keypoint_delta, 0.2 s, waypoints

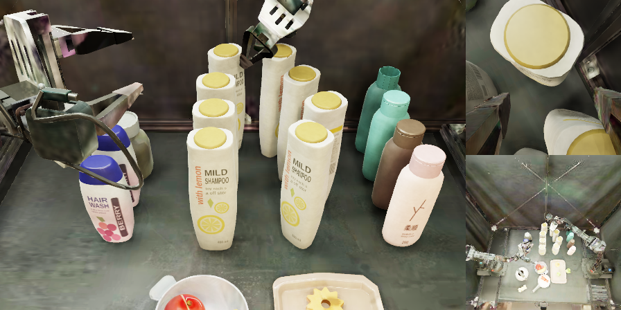R 28 361 661, -53 81 24, 42 1 91, 52. L -118 251 439, 74 9 67, -5 -98 18, 51. Camera 577, 0 66 75, 100 1 0

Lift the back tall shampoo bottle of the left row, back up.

R471514506496498499499497507 L498499504500499502499508499
